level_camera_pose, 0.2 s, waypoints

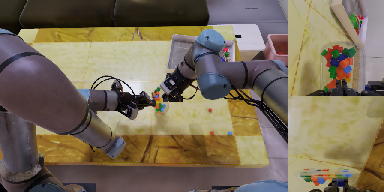R 58 707 384, -38 92 -9, 20 -1 -98, 11. L 6 751 383, 84 50 19, 49 -86 11, 4. Camera 857, -4 87 49, 100 4 0
R515677346462592491520499402011 L502688346584550519549414511004

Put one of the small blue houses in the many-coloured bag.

R515677346462592491520499402026 L502688346584550519549414511000
